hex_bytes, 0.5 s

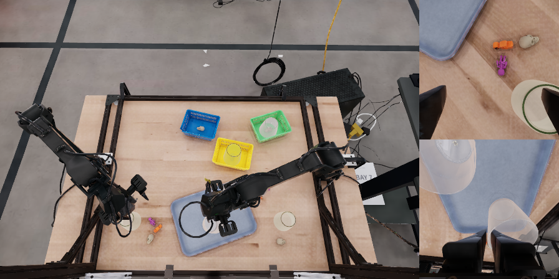R 12 911 128, -41 90 -14, 29 -2 -96, 4. L -248 903 146, 41 88 -22, -66 13 -74, 79. Camera 1030, 1 91 41, 100 -1 0

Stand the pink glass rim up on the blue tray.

88388C89D7559F77ADFFF7B08DF82674E5E58BC000
